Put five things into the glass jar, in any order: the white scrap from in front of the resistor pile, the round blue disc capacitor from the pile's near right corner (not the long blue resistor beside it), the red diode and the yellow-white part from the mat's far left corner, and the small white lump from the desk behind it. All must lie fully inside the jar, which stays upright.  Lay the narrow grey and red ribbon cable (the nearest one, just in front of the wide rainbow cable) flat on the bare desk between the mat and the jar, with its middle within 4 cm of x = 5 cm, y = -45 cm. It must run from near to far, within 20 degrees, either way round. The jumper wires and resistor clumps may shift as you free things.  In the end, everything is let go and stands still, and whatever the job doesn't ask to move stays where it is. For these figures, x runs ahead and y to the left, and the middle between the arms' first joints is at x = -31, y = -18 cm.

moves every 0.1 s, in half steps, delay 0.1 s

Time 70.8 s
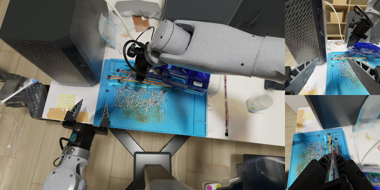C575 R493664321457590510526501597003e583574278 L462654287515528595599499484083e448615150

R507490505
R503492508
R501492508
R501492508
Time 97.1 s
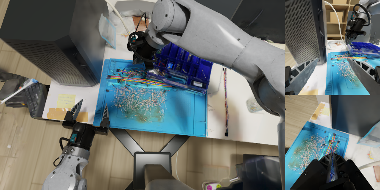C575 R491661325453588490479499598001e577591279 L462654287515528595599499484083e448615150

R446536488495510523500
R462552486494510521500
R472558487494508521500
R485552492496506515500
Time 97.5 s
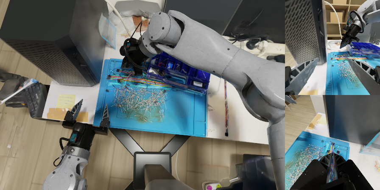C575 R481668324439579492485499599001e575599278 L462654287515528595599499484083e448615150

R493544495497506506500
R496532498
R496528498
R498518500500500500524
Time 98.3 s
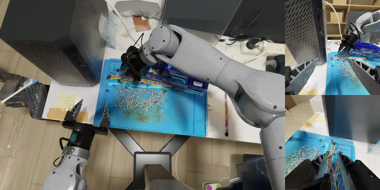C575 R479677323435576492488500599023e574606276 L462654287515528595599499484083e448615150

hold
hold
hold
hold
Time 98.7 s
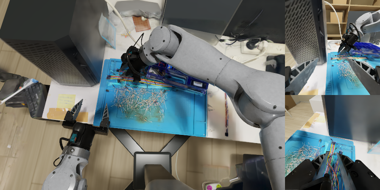C575 R479677323435576492488500599023e575606276 L462654287515528595599499484083e448615150

R504480498
R507460495
R523432491501500494500
R536422484502500486500
R544410481506500481500
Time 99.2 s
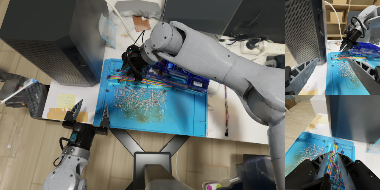C575 R482670320439579491488501599023e580601277 L462654287515528595599499484083e448615150

R548408476506500479500
R529440488505500489500
R508474501
R502496502
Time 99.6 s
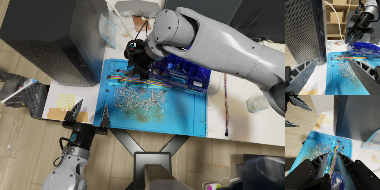C575 R489656316447585493487500599023e587592278 L462654287515528595599499484083e448615150

hold
hold
hold
hold
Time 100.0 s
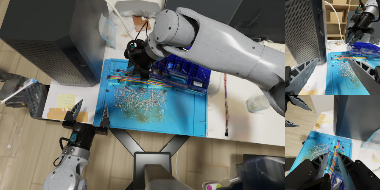C575 R489656316447585493488500599023e587592278 L462654287515528595599499484083e448615150

hold
hold
hold
hold
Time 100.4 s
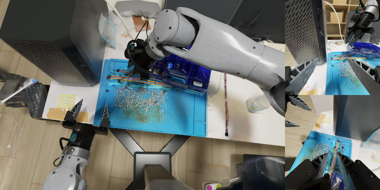C575 R489656316447585494488500599023e587591278 L462654287515528595599499484083e448615150

hold
hold
hold
hold
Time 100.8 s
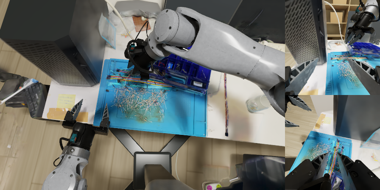C575 R489656316447585494488500599023e587591278 L462654287515528595599499484083e448615150

done
